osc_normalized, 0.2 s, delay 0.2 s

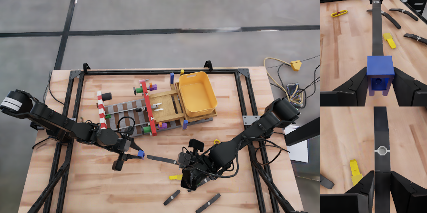R -155 -91 117, 15 49 -86, 97 -26 2, 15. L -108 88 109, -22 -84 -50, -97 26 -1, 25. Camera -315 -10 1017, 43 1 -90, -1 -100 -1

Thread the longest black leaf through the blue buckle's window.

[0.022, 0.061, -0.008, 0.022, 0.002, -0.002, 1.00, 0.000, 0.000, 0.000, 0.000, 0.000, 0.000, 1.00]
